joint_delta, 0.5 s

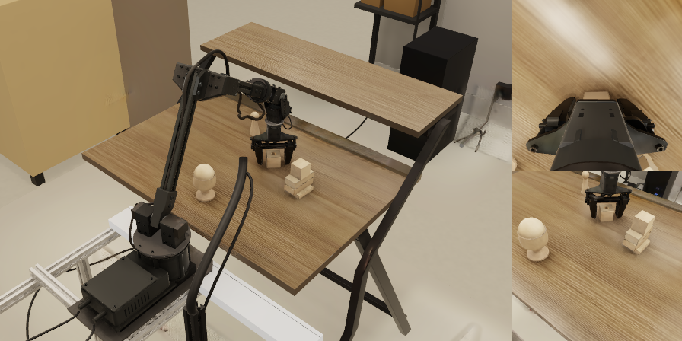R joints 8 30 1 2 58 -35, 378 52 19, 1 1 -100, 67 -74 0, 50. Camera -478 -615 792, 61 52 -60, 64 -77 0

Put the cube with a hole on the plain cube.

R500496498500505500473
